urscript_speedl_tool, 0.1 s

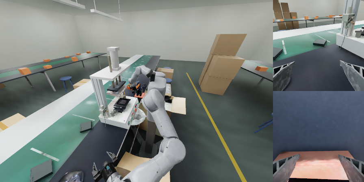R -20 828 1254, 20 98 -1, 32 -5 95, 67. L -223 665 261, -67 26 69, 72 1 69, 83. Camera 857, 0 52 85, 100 0 0

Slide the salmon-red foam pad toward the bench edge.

speedl(in_tool([-0.013, 0.007, 0.004, 0.03, 0.02, 0.04]), a=5) # right
rq_move(52) # right
speedl(in_tool([0.000, 0.000, 0.000, 0.00, 0.00, 0.00]), a=5) # left
rq_move(0) # left
